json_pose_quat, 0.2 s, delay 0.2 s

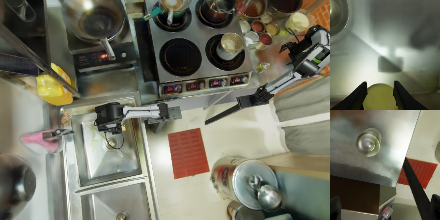R 225 -529 457, 0 1 -100, -97 -23 0, 89. L 7 623 86, 1 4 -100, 100 -2 1, 27. Camera -201 440 1415, 21 -14 -97, -18 -98 10
{"right": {"position": [0.225, -0.529, 0.457], "rotation": [0.003, -0.785, 0.620, 0.001], "gripper": 0.089}, "left": {"position": [0.007, 0.623, 0.086], "rotation": [0.009, -0.713, -0.701, -0.018], "gripper": 0.027}}

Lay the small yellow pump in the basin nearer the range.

{"right": {"gripper": 0.090}, "left": {"position": [0.003, 0.624, 0.061], "rotation": [0.006, -0.710, -0.705, -0.005], "gripper": 0.022}}
